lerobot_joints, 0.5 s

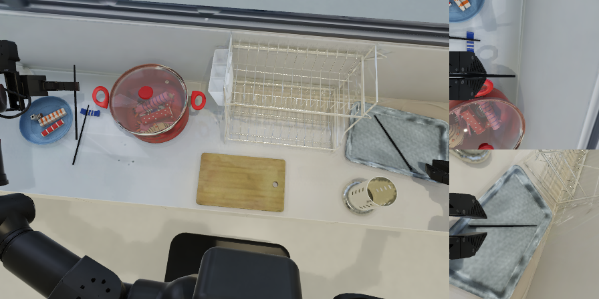R joints 36 -80 -27 -72 -50 14 55, 455 -604 108, 56 37 -74, 54 -84 -1, 24. L joints -71 71 -41 -64 49 79 -44, 535 561 212, 50 -27 -82, -3 -95 30, 5. Camera 147 35 1019, 29 4 -96, 13 -99 0
{"right_j1.pos": 35.7, "right_j2.pos": -79.6, "right_j3.pos": -26.8, "right_j4.pos": -72.5, "right_j5.pos": -50.4, "right_j6.pos": 13.8, "right_j7.pos": 55.3, "right_grip.pos": 22, "left_j1.pos": -70.8, "left_j2.pos": 70.8, "left_j3.pos": -40.6, "left_j4.pos": -63.5, "left_j5.pos": 48.5, "left_j6.pos": 78.6, "left_j7.pos": -43.6, "left_grip.pos": 5}

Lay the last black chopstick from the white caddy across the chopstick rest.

{"right_j1.pos": 35.7, "right_j2.pos": -79.6, "right_j3.pos": -26.8, "right_j4.pos": -72.5, "right_j5.pos": -50.4, "right_j6.pos": 13.8, "right_j7.pos": 55.3, "right_grip.pos": 22, "left_j1.pos": -70.8, "left_j2.pos": 62.1, "left_j3.pos": -53.9, "left_j4.pos": -54.2, "left_j5.pos": 34.7, "left_j6.pos": 77.8, "left_j7.pos": -43.4, "left_grip.pos": 0}
